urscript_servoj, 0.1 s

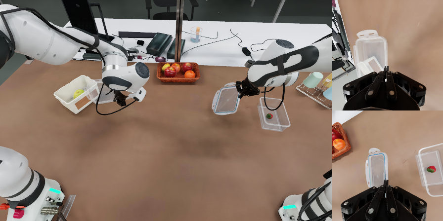R joints 14 9 3 -134 9 154 27, 537 -362 148, 15 14 -98, -29 -94 -18, 2. L joints -12 19 -30 -123 52 116 -16, 475 320 137, 24 54 -80, -78 -38 -49, 3. Camera -177 -4 857, 64 5 -77, 7 -100 0
servoj([0.2429, 0.1648, 0.0508, -2.3369, 0.1604, 2.6857, 0.4729]) # right
rq_move(248) # right
servoj([-0.2089, 0.3259, -0.5280, -2.1546, 0.9073, 2.0218, -0.2785]) # left
rq_move(247) # left

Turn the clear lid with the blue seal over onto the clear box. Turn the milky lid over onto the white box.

servoj([0.3302, 0.1535, 0.0027, -2.2492, -0.1214, 2.5316, 0.6911]) # right
rq_move(255) # right
servoj([-0.2142, 0.2651, -0.5514, -2.2140, 0.9562, 1.9786, -0.0790]) # left
rq_move(255) # left
